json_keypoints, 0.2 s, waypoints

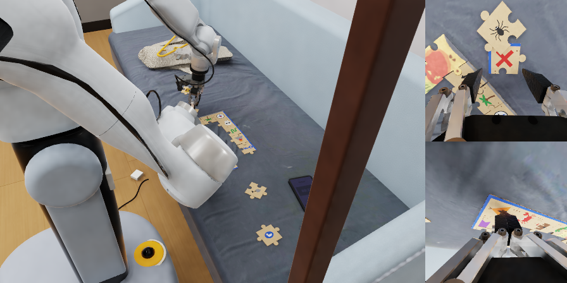R 397 85 11, 42 22 -88, -47 89 -1, 0. L 467 408 22, -12 8 -99, 61 80 -1, 63. Camera 81 -682 823, 30 70 -64, 92 -40 -1
{"right": {"points": [346.4, 59.0, 116.8, 401.5, 76.0, 11.1, 392.2, 93.7, 11.0]}, "left": {"points": [481.3, 399.2, 141.2, 492.6, 441.5, 22.0, 442.3, 375.4, 22.7]}}

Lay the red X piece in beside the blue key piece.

{"left": {"points": [483.0, 400.2, 142.3, 495.1, 443.4, 23.3, 444.0, 376.6, 23.6]}}
